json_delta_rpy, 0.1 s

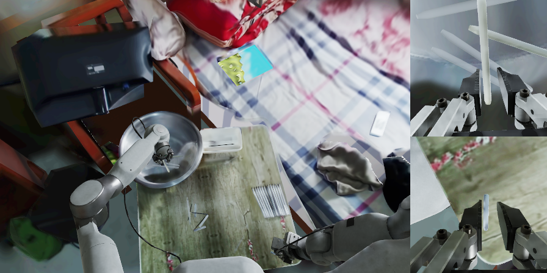R 173 -270 84, 8 21 -97, 93 -36 -1, 19. L 588 168 28, 0 0 -100, 41 -91 0, 18. Camera 75 16 1336, 44 -3 -90, -6 -100 0

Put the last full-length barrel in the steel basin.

{"left": {"position": {"x": -0.7, "y": -0.7, "z": 15.1}, "grip": 0.19}}
